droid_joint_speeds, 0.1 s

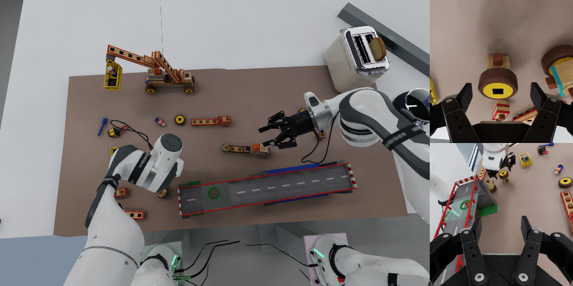R joints 8 6 4 -114 69 103 -95, 497 -48 252, -21 89 -41, 94 7 -34, 58. L joints 16 -6 -33 -139 22 114 39, 397 411 52, -21 45 -87, -90 -43 -1, 78. Camera 324 140 934, 23 -2 -97, -5 -100 1

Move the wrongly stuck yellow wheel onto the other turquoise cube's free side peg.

[0.00, 0.00, 0.00, 0.00, 0.00, 0.00, 0.00, 0.34, 0.00, -0.02, 0.00, -0.02, 0.01, 0.02, -0.05, 0.57]
